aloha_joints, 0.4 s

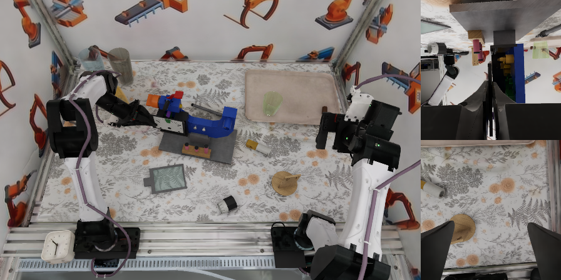R joints -23 54 60 -53 -12 -13, 237 -375 233, 70 -7 -71, -9 -100 0, 95. L joints 2 125 96 -74 42 -68, 370 184 110, -13 -69 -71, 98 -22 4, 4. Camera -172 7 954, 49 -2 -87, -1 -100 2
[0.041, 2.175, 1.668, -1.292, 0.729, -1.180, 0.04, -0.394, 0.941, 1.055, -0.917, -0.216, -0.222, 1.00]

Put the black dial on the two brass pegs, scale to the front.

[0.039, 2.255, 1.724, -1.315, 0.738, -1.173, 0.00, -0.394, 0.941, 1.055, -0.917, -0.216, -0.222, 1.00]
